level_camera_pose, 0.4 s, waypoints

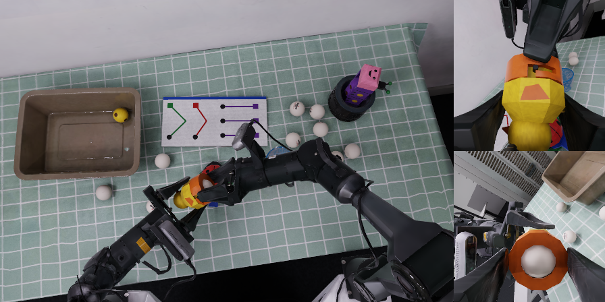R -40 779 109, -91 38 -17, 19 74 64, 61. L -71 805 95, 72 18 67, 58 36 -73, 58. Camera 1002, 0 97 23, 100 0 0
R490695277409538483519574564061 L482701274572518567558536427058

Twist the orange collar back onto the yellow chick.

R490695277410543488534583545050 L482701274573517567559535427048
